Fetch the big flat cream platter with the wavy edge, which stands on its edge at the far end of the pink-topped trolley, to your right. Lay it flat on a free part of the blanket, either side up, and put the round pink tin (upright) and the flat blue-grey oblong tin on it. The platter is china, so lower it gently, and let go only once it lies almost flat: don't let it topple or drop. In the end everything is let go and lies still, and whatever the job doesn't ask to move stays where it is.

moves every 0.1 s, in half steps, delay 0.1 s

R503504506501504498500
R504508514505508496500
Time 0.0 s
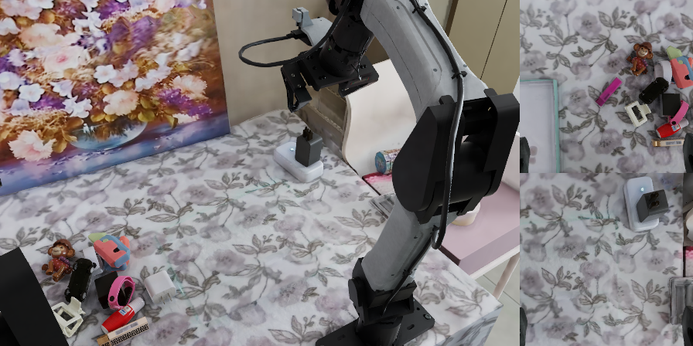C539 R524601422476591535587504549098 L405601360478588541589501546098

R509516528509516493494
R511522541512522491494
R513524556519532488492
R515524569525538485495
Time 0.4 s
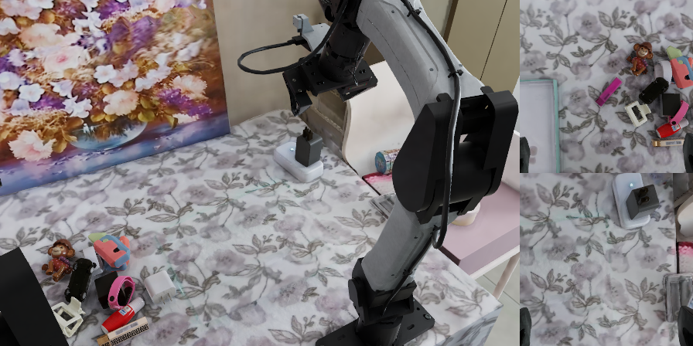C539 R525605425482591537590500543092 L405601360478588541589501546098

R518528580529544482492
R522528589532548481494
R525530596532550481491
R527528597533550483493
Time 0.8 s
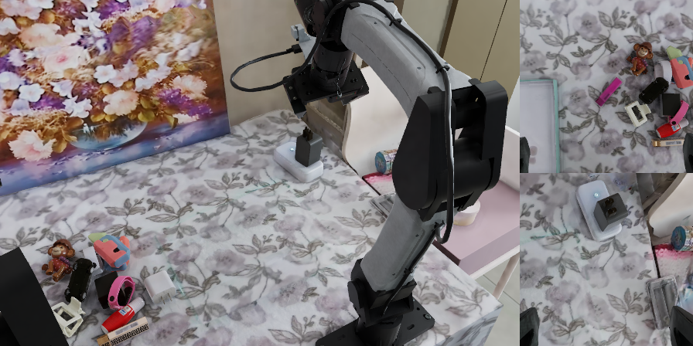C539 R527612434499589546596488525082 L405601360478588541589501546098

R527526597536552482491
R528524595537552480494
R528524595537552480491
R529526596537552480494
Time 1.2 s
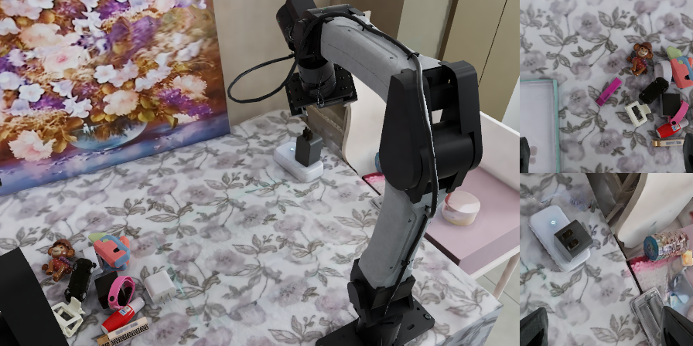C539 R529620447520582553597475502070 L405601360478588541589501546098

R530526592537550480493
R528524586537550480500
R526518582538550478500
R525512580538550478500
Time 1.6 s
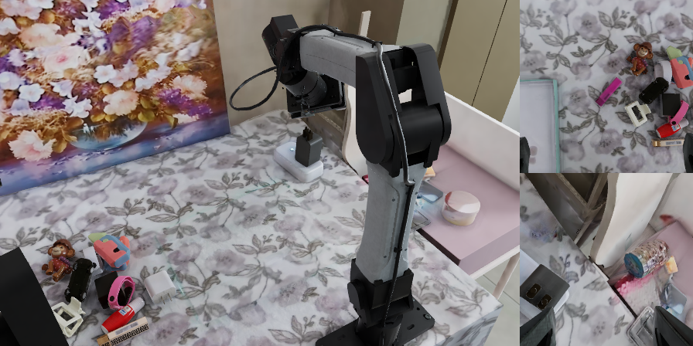C539 R533631461544572554590464475062 L405601360478588541589501546098

R521502579541550478500
R522500573541550478500
R523504567541550478500
R525508561537550476500
